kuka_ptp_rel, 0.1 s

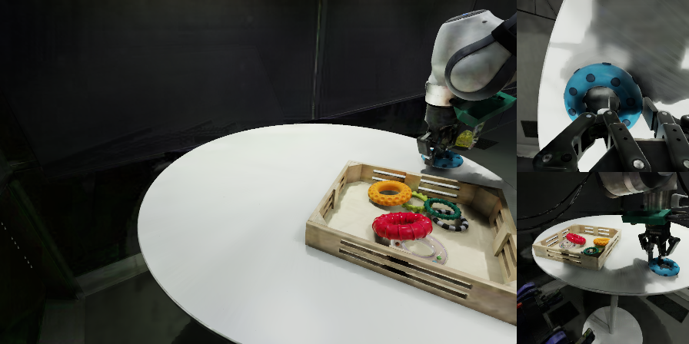R joints -3 23 -10 -120 -12 143 5, 572 -154 21, -2 -17 -99, 10 98 -17, 36. Camera 281 573 350, 76 -43 -48, -51 -86 -5

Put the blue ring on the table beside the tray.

PTP_REL {A1 0.00, A2 -0.05, A3 0.00, A4 -0.06, A5 0.02, A6 0.07, A7 -0.02}
GRIP(45.0)
